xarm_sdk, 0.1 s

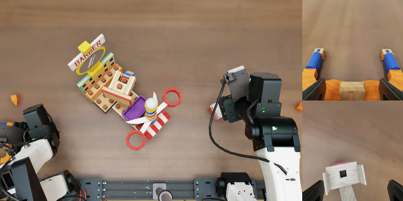R 259 -249 201, 57 -2 -82, 29 -93 22, 71. L 153 452 52, 0 89 -46, 100 0 0, 58. Camera 32 -2 896, 29 -1 -96, 0 -100 1
right.set_servo_cartesian([258.8, -249.1, 201.4, 165.2, -31.9, 25.0])
right.set_gripper_position(630)
left.set_servo_cartesian([152.8, 452.5, 52.1, -179.6, -62.3, 89.6])
left.set_gripper_position(515)

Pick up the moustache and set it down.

right.set_servo_cartesian([258.8, -249.1, 201.4, 165.2, -31.9, 24.9])
right.set_gripper_position(636)
left.set_servo_cartesian([150.8, 451.5, 51.1, -179.3, -62.2, 89.5])
left.set_gripper_position(525)
